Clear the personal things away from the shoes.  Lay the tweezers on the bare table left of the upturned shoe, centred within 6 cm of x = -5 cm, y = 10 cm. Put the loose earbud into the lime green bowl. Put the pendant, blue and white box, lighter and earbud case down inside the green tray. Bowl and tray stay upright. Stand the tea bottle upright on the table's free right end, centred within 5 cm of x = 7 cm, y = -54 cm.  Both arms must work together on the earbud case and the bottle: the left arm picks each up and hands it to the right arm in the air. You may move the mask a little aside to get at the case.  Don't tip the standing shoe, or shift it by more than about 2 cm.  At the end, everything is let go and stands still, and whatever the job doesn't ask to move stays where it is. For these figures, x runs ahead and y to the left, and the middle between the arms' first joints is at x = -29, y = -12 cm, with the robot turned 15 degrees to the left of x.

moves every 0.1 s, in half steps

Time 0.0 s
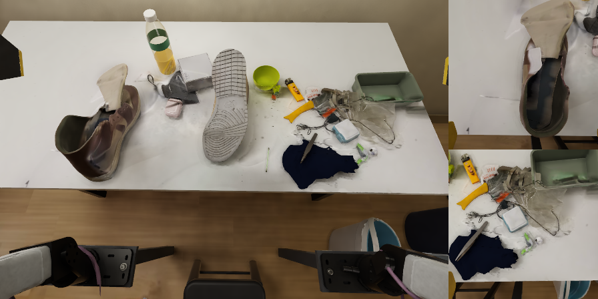C566 R591560304501588548600500498095 L412561310500588547600500500094

R498514505496508502500 L525514505506502499493
R498528510493516504500 L550530510513504500493
R497540515489524506500 L572538512518504500500
R499534516492522506500 L557518513520500499500
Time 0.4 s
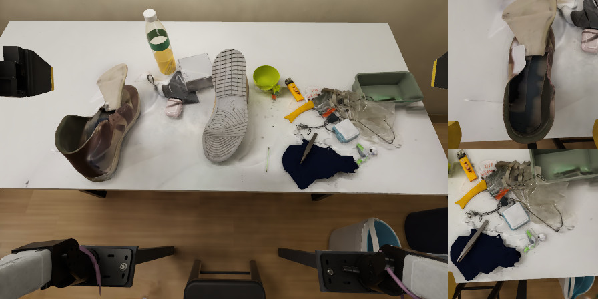C566 R590563305502589545600501494095 L420568310503588548600499495088

R503532519492526506494 L549510524524494499493
R503532519492528506494 L552516529527494499493
R500538521490530507500 L566530526527496499500
R499534516491526505500 L551516523524494499500
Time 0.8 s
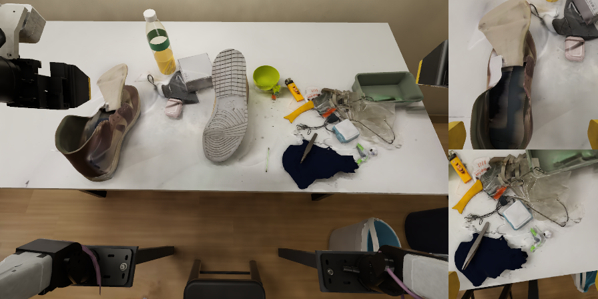C566 R590569308503592539598505481089 L432575311506583555600500490082

R501534515491526505500 L546510528528492497493
R501534515491528505500 L550512530529492496493
R500540518489530506500 L562524528528494497500
R501536515491526505500 L550512526525494496500
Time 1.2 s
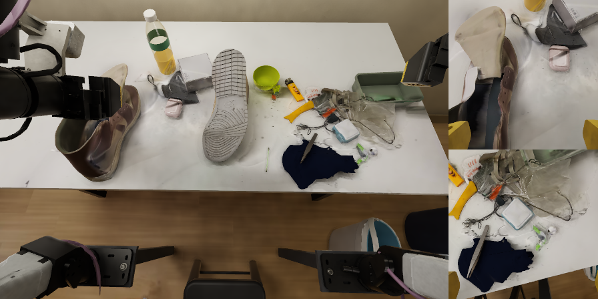C566 R589575310505594534595506469089 L442581313507579561599500488075

R501536515491526505494 L547510529528492497493
R500536513491528505494 L550514530529492496493
R499542516489530506500 L562526528529496496500
R499536512491524505500 L545512526527494495500
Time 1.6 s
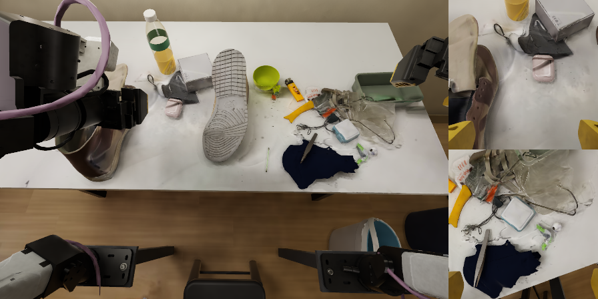C566 R589580312505596528590507458084 L452587315509573568599501486069

R500538513488528504500 L537518535527492495500
R499542514488530504500 L536530538525492496500
R499544516487532505500 L538542534520494496500
R499550516488534507494 L532552535516496496500
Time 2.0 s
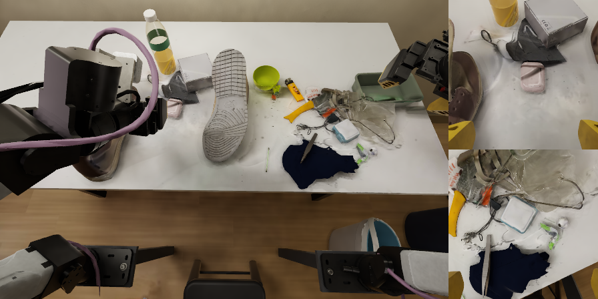C566 R588587314506597522584507446082 L458596318509568573599502486069

R499552516486538507494 L522552538515494494500
R499546514487534505500 L516544535515494494500
R497548515485534506500 L513550534513494495500
R497548515485534506500 L512552535513496495500
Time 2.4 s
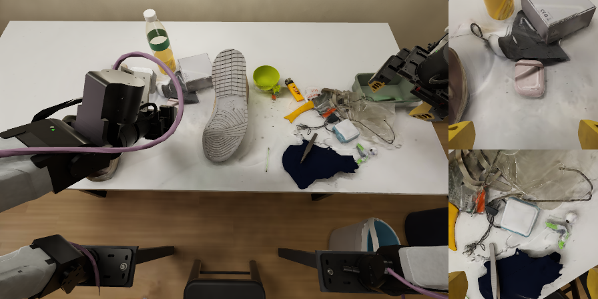C566 R588594317505599513574506433078 L460607321508567574599502487069

R499542514487532505500 L509552534511496494500
R497542515488534507494 L504558534511496494500
R496538518488534507494 L508560536511498494500
R494534519489532506500 L505556536511498494500
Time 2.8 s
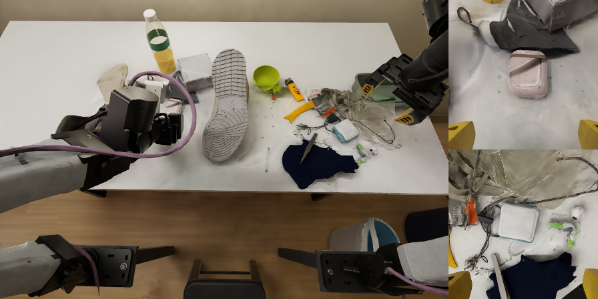C566 R588602319503600505562502422073 L460620324507567574599502488069

R492542520489536508500 L506530528511498494500
R491548518487538509500 L507500521512500493500
R492536511489530508500 L507482517512500493500
R495534507493520504500 L504486512507500496500
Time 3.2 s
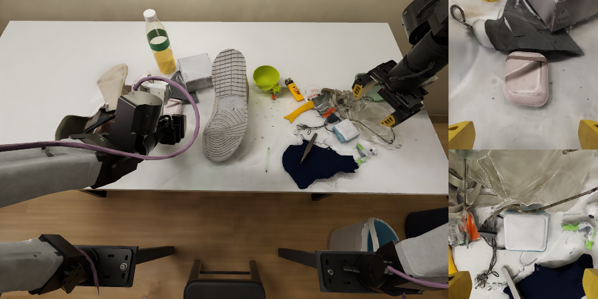C566 R587609322500600499550499414073 L461622327508564576599500489069

R497528504496510502500 L500494504
R498530501498506501500 L499496503
R497536495495504503500 L499496503
R497536495494502501500 L499496503
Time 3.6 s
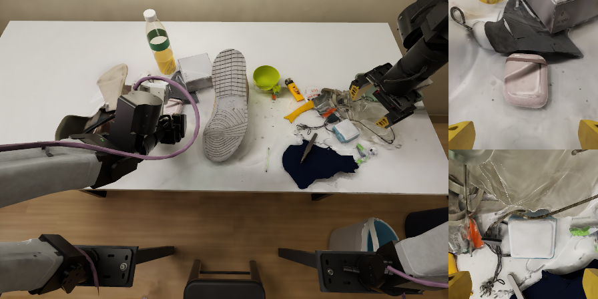C566 R587613323500600501547501412073 L461622327508564577599500489069

R497532495494502501500 L499496503
R499530494 L499496503
R498530492494502501500 L499496503
R498530492494502501500 L499498503
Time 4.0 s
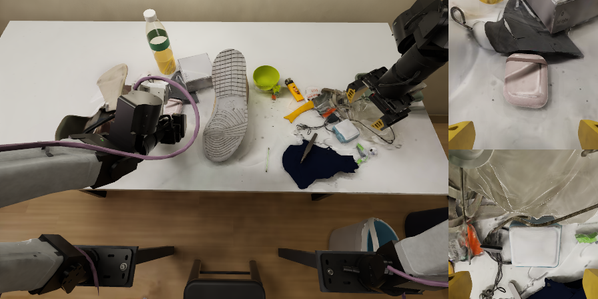C566 R587616324499600501547501412073 L461622327508564577599500489069

R498526492494502501500 L499496503
R497518490494502501500
R499514489493500499500
R498512488493500499500
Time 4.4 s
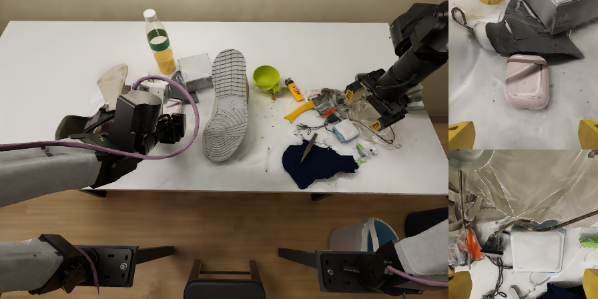C566 R587618324499600502546502411073 L461622327508564577599500489069

R498510488493500499500
R497510486491500500500
R498510488491500500500
R498510488491500500500
R498510488491500500500
R498508488491500500500
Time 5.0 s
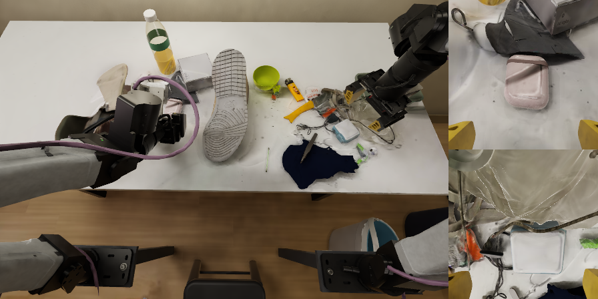C566 R587618324499600502546502411073 L461622327508564577599500489069

R498508488493500499500
R498506488493500499500
R498504488494500501500
R498504488494500501500
R498504488494500501500
R498504488494500501500
R498504488494500501500
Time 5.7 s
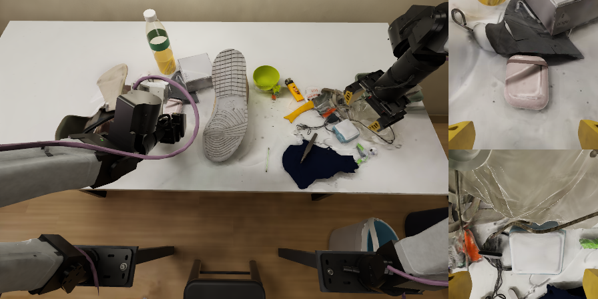C566 R587619324499600501546501411073 L461622327508563577599500489069

R498504488
R499504489
R499504494
R500504496
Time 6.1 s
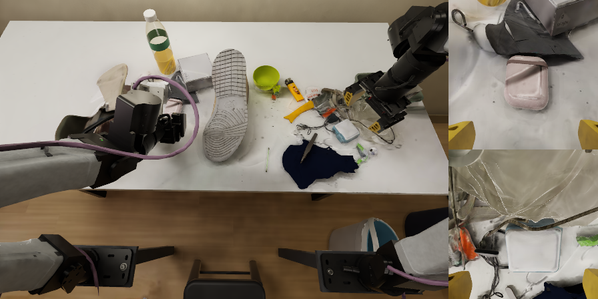C566 R587619323499600499546500411073 L461622327509563577599500489069

R500504496
R500502496
R500502496
R500502496
R501502497
R501502497
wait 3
R489508488499500498495 L501520511500504500500
R477512478499498498495 L504538520500508500500
R469514471 L503554528501512502500
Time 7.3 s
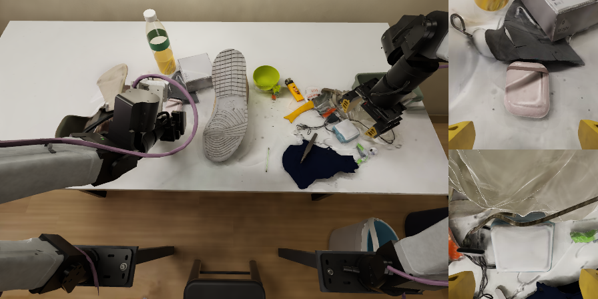C566 R585622319498600494547495412068 L461623330510562578599499488069

R466502479506498499500 L506564528497516504500
R480502497512500498500 L511548528499514503500
R490506510515502499500 L512530527502510499500
R498512517515502499500 L514514527504506498500
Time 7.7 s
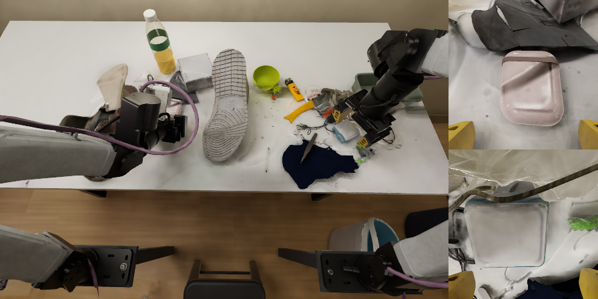C566 R581626315499600493548494413068 L461631333513564576599501483069

R499512519512502498500 L514506531
R499510519512500498500 L512506532
R498510517511500499500 L511512528
R498510513508500498500 L507514521
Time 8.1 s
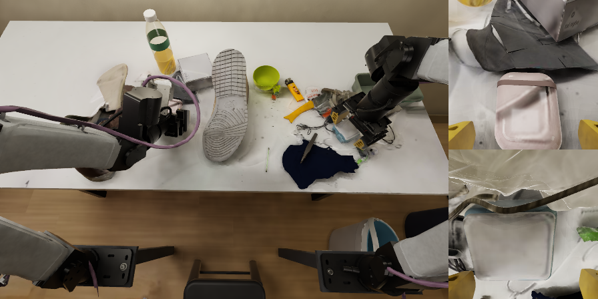C566 R581629316499600495548496412068 L462631337514562577598500483069

R498512513508500498500 L504514512
R499514512506500499500 L504512507
R498512510 L503512505
R498510510 L505512504
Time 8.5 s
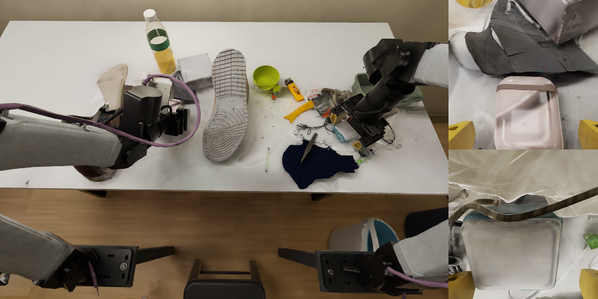C566 R581631316499600496548497412068 L462631338514562577598500482069

R498508510 L505512504
R499506507 L503512505
R499504507 L503512505
R499502507 L503512505
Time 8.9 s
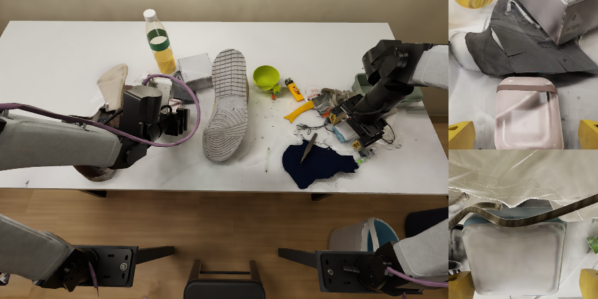C566 R581631317499600497548498412068 L462631338514562577598500482069

R498502505 L505512504
R498502505 L505512504
R498502505 L503512501
R498502505 L503508501
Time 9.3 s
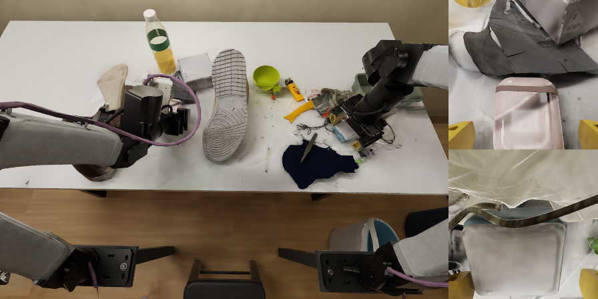C566 R581631317499600497548498412068 L462631338514562577598500482069

R498502505 L503508501
R498500505 L503508501
R498500505 L503508501
L503508501
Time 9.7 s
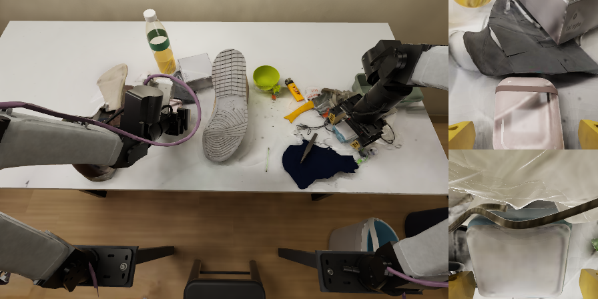C566 R581632317499600498548499412068 L462632338514562577598500482069

L503508501
L503506501
hold
hold
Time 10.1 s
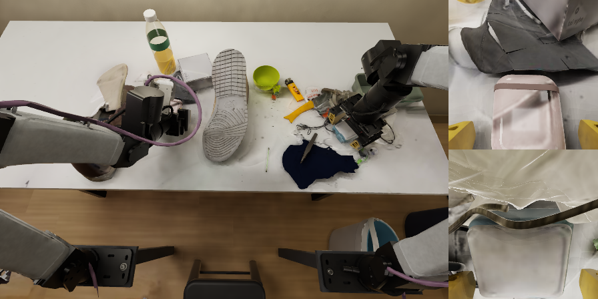C566 R581632317499600498548499412068 L462633338514563576598500482069

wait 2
R503498501502500499495 L500500500500502500495
R503498501502500499495 L500500500500502500495
R502498499500500500492 L500500500500500500492
R502498499500500500492 L500500500500500500492
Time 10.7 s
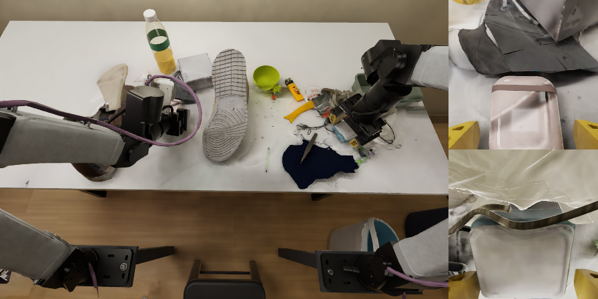C566 R581632318499600498548499412059 L463632338514563576598500481060

R502498499500500500492 L497500499500500500492
R502498499500500500492 L497500499500500500492
R502498499500500500492 L497500499500500500492
R502498499499500498492 L497500499498498501492
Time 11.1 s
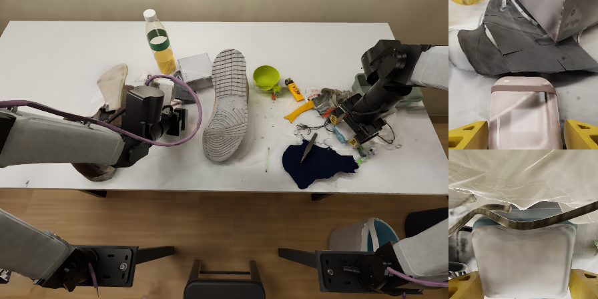C566 R581632318499600498548499412054 L463632338515563576598500481050

R502498499499500498495 L497500499498498501492
R502498499500500500495 L497500499498498501492
R502498499500500500506 L497502499498498501492
L497502499498498501495
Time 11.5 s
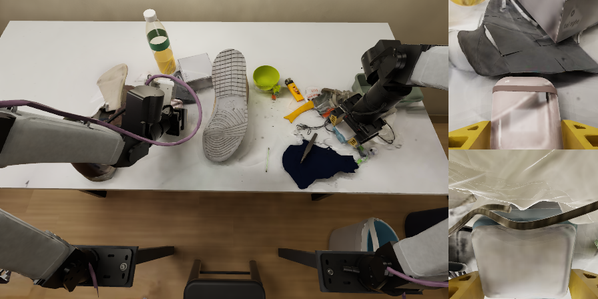C566 R581632318499600498548499412054 L463632338515563576598500481045

L497502499500498500495
L497502499500498500506
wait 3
R505496488 L496482488
R510494476 L496462480
R513490468 L495442469
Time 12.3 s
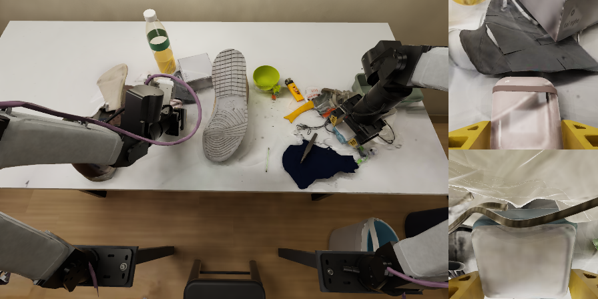C566 R581632316499600499548499412054 L462630338514563576598500481045

R516488462 L492426464
R515464469 L495428460
R513442477 L490442456
R509434486 L488472461493498504500
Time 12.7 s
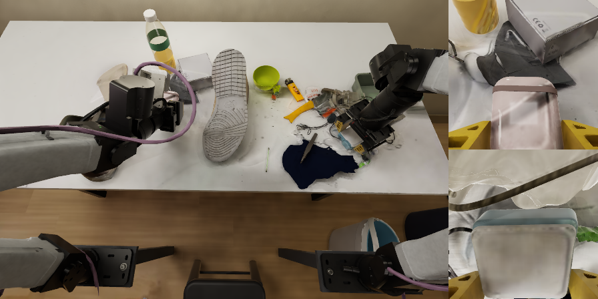C566 R583629311499600496547498412054 L463618334516560578598499481045

R508438494 L488492473493498504500
R506448499 L490504481493498504500
R506458499 L493506486495498503500
R506460499 L494500489
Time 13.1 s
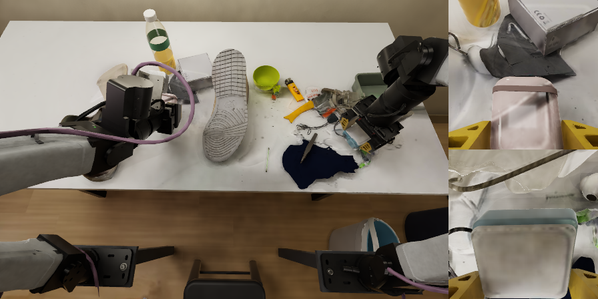C566 R583624310499600496547497412054 L462618332515563576598500481045

R508460502 L495496491
R507458505506498499500 L496496493
R507460505506498499500 L496494493
R506466506506498499500 L496494493
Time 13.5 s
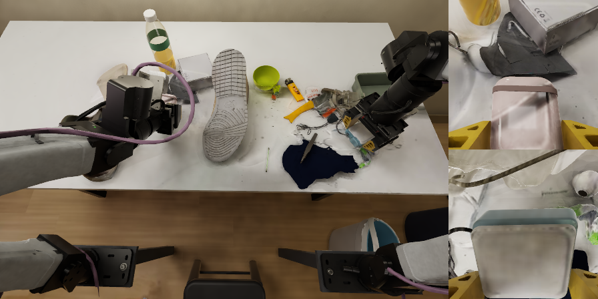C566 R583621310499600495547496412054 L462618332515563576598501481045

R506472503506498499500 L496494493
R506474506508500498500 L496494493
R506476508508500498500 L496494493
R506476508508498498500 L496494493
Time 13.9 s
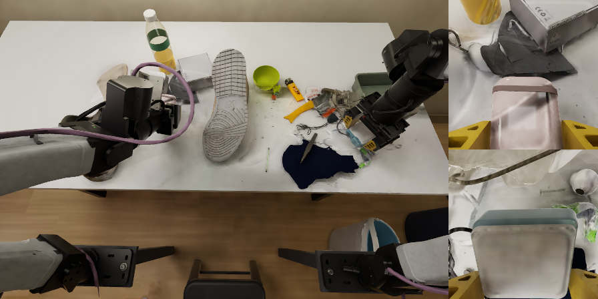C566 R583621310499600495548496412054 L462618332514563576598501481045

R506478508508500498500 L497494495
R506478508508500498500 L499498498
R506478508508500498500 L499500498
R506478508508500498500
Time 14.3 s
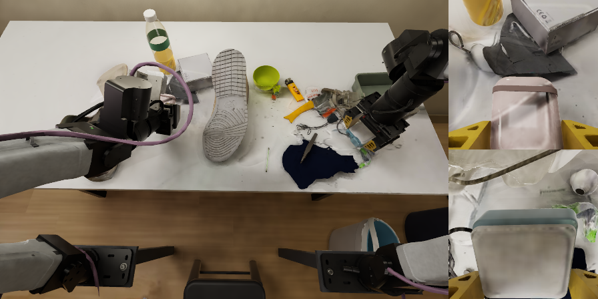C566 R583620310499600495548496412054 L461617331514563576598500482045

R506478508508500498500
R506480506506500499500
R506486506
R504494503
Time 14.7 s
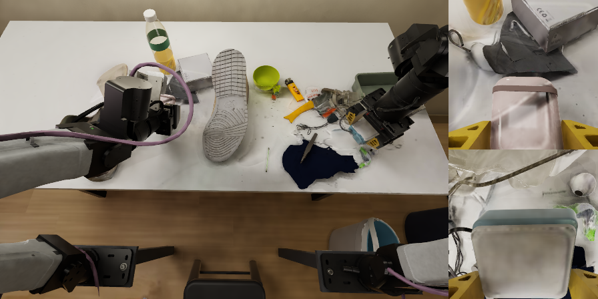C566 R583618311499600498547499412054 L461617331514563576598500482045

hold
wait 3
R519474524502482499500 L508454494506500499500
R538448546502466499500 L516408487510500497500
R544450554502460499500 L519384485514500497500
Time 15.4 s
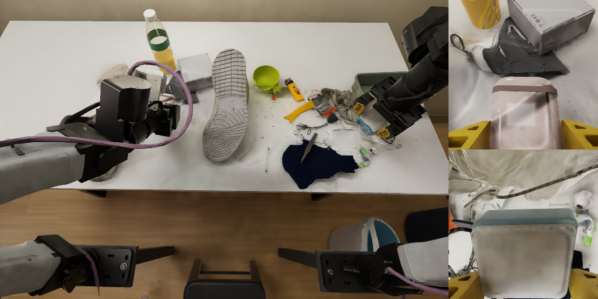C566 R587611317500600503553503416054 L463611329515561578598500481045

R539476540495456498500 L517380493516500496500
R527504517486456499500 L512400493511498499500
R514516506485466501500 L503446494
R515514510491466500500 L516450492502500504500
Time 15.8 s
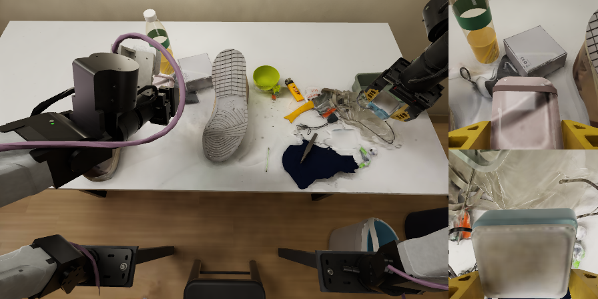C566 R593607322500600503568502427054 L466595327517554582598500480045

R515514515494464501500 L526442489505500502500
R517514518494464501500 L531434490509502500500
R522516529496458500500 L531436495511514494500
R525518534496452500500 L529448498510526493500
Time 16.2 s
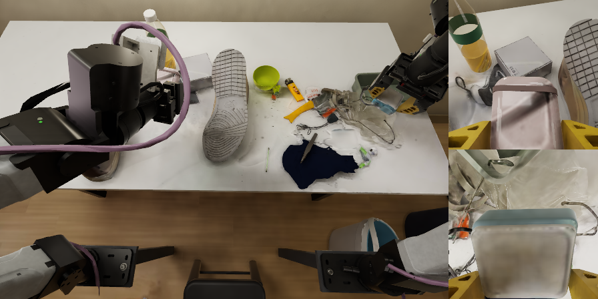C566 R596606325501600503580501439054 L471588325521552583597500476045

R530520539496446500500 L537460496509540491500
R533520541496442500500 L547462495509552491500
R532522539496442500500 L558464494512558489500
R530522540496440500500 L565466490514562488500
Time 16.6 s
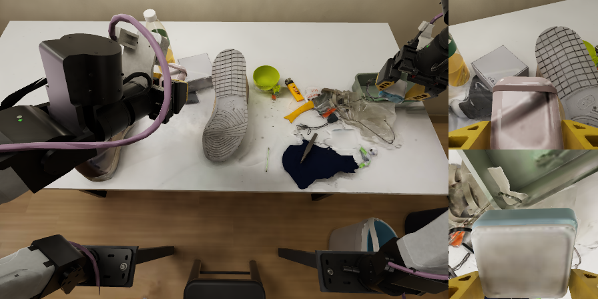C566 R602606332501600505592501462054 L475584324539549578590496458045

R527524538496440500500 L573470488514564488500
R526526536496440500500 L574472486515564485500
R524528533495440503500 L577476487515564485500
R523530531495440503500 L577480487514564488500
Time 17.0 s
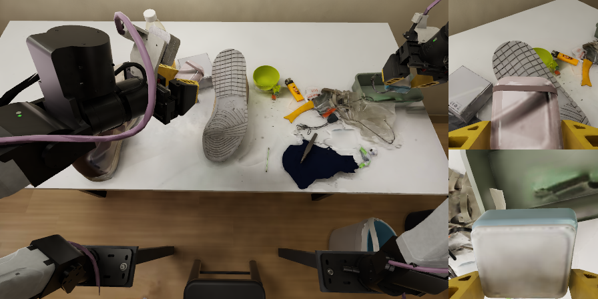C566 R608606339502600506599499488054 L484582322561543567576493435045

R528546540495456503500 L572482487514560488500
R532562548493472504500 L568474487516558487500
R531566545494484506500 L557464492516550487500
R517556527494490506500 L558456494519550485500
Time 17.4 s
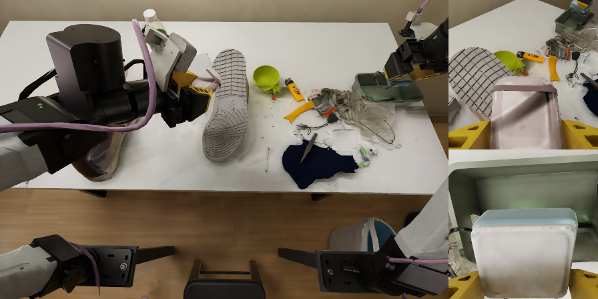C566 R614611346502600506600498502054 L491583319576540551558491419045

R501540506492494506500 L562456494518554483500
R492524502496496505500 L568460491520560483500
R491522505496498505500 L569464489518562483500
R491526505496498505500 L564464484518560483500
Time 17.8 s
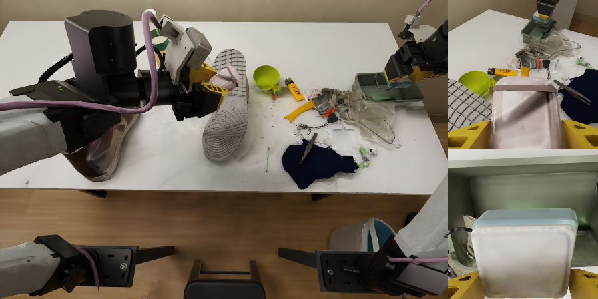C566 R615612346502600505600498503054 L500581318588534532537491408045

R491526505497498506500 L555462484518554483500
R491526505497498506500 L546466485517548484500
R491526505497498506500 L532472488514536488500
R491526505496498505500 L528478489512532489500
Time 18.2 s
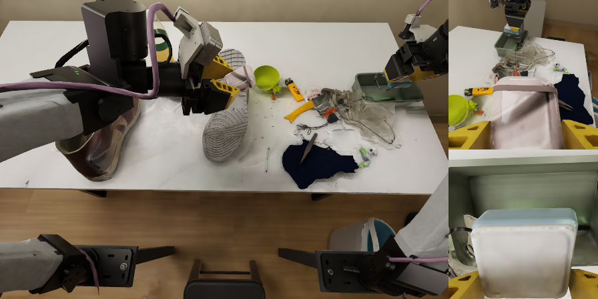C566 R615612346502600505600498504054 L505578317594528517520493402045

R491528505496500505500 L525480491510530490500
R491526505496500505500 L527482495510530490500
R491528505497500506500 L527484495510528490500
R491528505497500506500 L526486493509528491500
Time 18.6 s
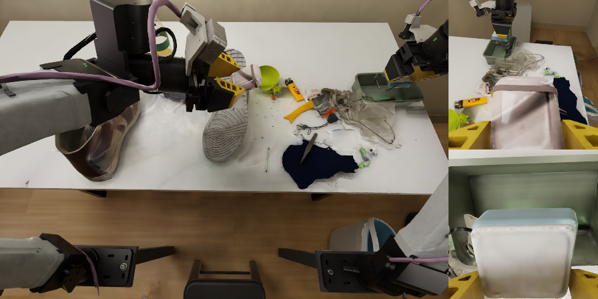C566 R615612346502600505600498504054 L508577316596525509511494401045

R491528505497500506500 L523486492509526491500
R491528505497500506500 L518486495510522493500
R491528505497500506500 L512490493506518494500
R491526505 L511492494506514494500
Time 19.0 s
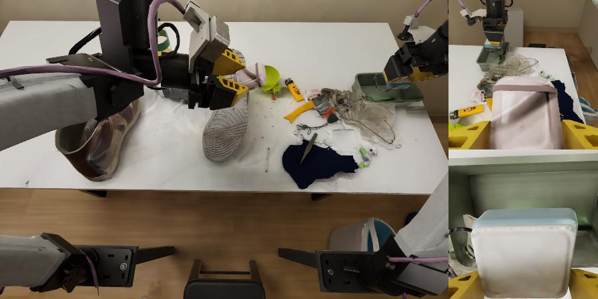C566 R614613346501600504600499504054 L510575316597523504505497400045

R494520506 L509496495503512496500
R494510506 L508498498503510496500
R496502505 L508498498503510496500
R497498504 L508498498503510496500
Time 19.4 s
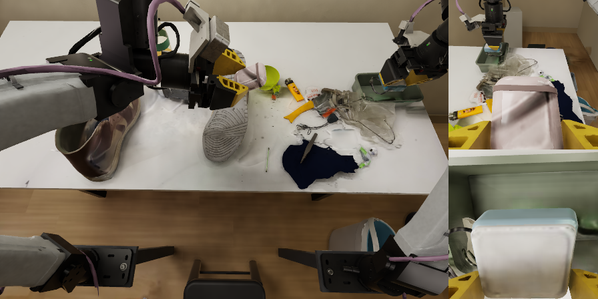C566 R614615346499600502600501504054 L510575316597523504505497400045

R497496504 L508498498503510496500
R497496504 L508498498503510496500
R497498504 L508498498504508498500
R497496504 L504494500504506498500
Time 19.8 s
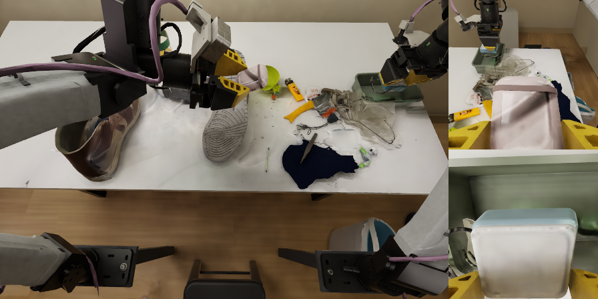C566 R614615346499600503600501504054 L511576316597523501502497400045

R497496504 L502494499
R497496504
R497496504
R497496504
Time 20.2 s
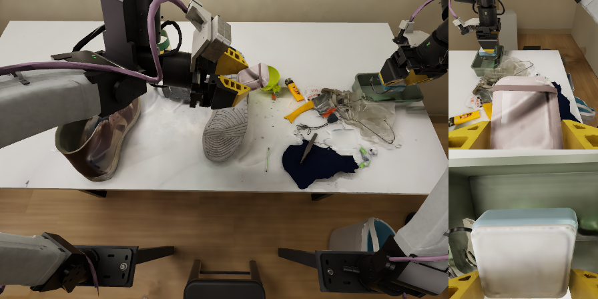C566 R614615346499600503600501504054 L511575315598522500500498400045

R499496503
R498498501
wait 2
R498522501
R498542501
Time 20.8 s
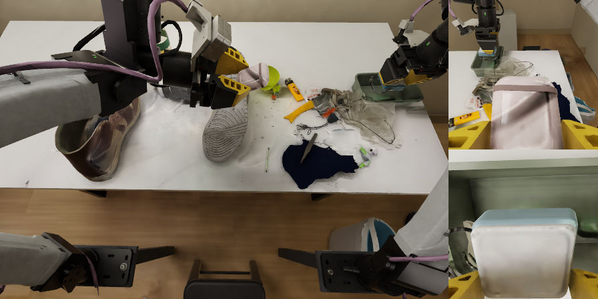C566 R614617346499600503600501504054 L511575315598522500500498400045

R497540499
R501536502
R502530508505500497500
R501534506
